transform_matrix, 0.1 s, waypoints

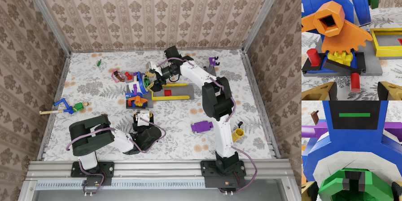R 404 39 141, -13 87 -48, 99 12 -5, 74. L 254 63 72, 97 3 -25, 3 -100 -1, 42. Camera -158 1 948, 49 3 -87, 0 -100 -3
right matrix: -0.009 0.992 -0.128 0.404 0.487 0.116 0.866 0.039 0.874 -0.055 -0.484 0.141; gripper: 0.074
left matrix: 0.254 0.026 0.967 0.254 -0.001 -1.000 0.027 0.063 0.967 -0.008 -0.254 0.072; gripper: 0.042

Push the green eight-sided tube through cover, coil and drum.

right matrix: -0.020 0.995 -0.094 0.407 0.486 0.092 0.869 0.036 0.874 -0.029 -0.486 0.139; gripper: 0.076
left matrix: 0.259 0.033 0.965 0.254 0.008 -0.999 0.033 0.064 0.966 -0.001 -0.259 0.072
